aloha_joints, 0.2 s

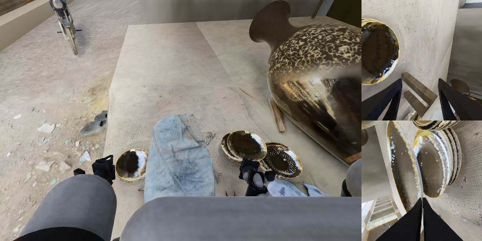R joints 21 20 -10 -88 112 -21 -2, 480 -266 169, 83 -23 -51, -48 15 -86, 2. L joints 36 31 21 -106 115 16 5, 427 371 254, 90 0 -44, 44 0 90, 49. Torso joints 178. Base. Camera 62 61 901, 69 0 -72, 0 -100 0
[0.637, 0.549, 0.363, -1.855, 2.007, 0.273, 0.084, 0.54, 0.358, 0.350, -0.178, -1.529, 1.957, -0.360, -0.033, 0.02, 0.178, 0.000, 0.000, 0.000]

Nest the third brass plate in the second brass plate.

[0.637, 0.549, 0.363, -1.855, 2.007, 0.273, 0.084, 0.56, 0.358, 0.350, -0.177, -1.529, 1.957, -0.360, -0.032, 0.00, 0.178, -0.001, -0.010, 0.018]
